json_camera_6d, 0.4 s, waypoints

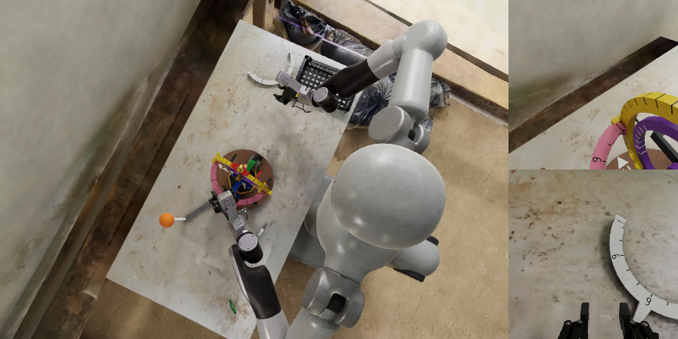R 102 -315 1410, -60 -29 75, 48 -87 4, 31. L -119 80 1196, -43 -62 66, 88 -46 14, 35. Camera 1434, 0 -13 -99
{"right": {"position": [0.102, -0.315, 1.410], "rotation": [-0.642, -0.386, -0.663, 0.483, -0.874, 0.041], "gripper": 0.031}, "left": {"position": [-0.119, 0.080, 1.196], "rotation": [-0.217, -0.638, -0.739, 0.876, -0.461, 0.140], "gripper": 0.035}}

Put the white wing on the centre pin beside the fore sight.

{"right": {"position": [0.106, -0.328, 1.423], "rotation": [-0.621, -0.436, -0.652, 0.546, -0.837, 0.040], "gripper": 0.031}, "left": {"position": [-0.119, 0.080, 1.196], "rotation": [-0.217, -0.638, -0.739, 0.877, -0.460, 0.140], "gripper": 0.036}}
